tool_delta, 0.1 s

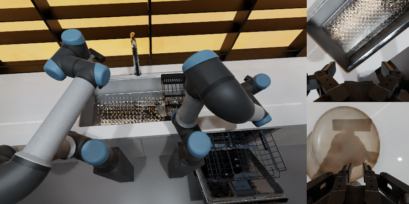R 535 925 543, 7 97 25, 83 8 -55, 23. L -310 711 510, -3 100 -1, 81 1 -59, 85. Camera 1027, 0 87 48, 100 0 0

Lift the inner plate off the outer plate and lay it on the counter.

R501514500506500510501
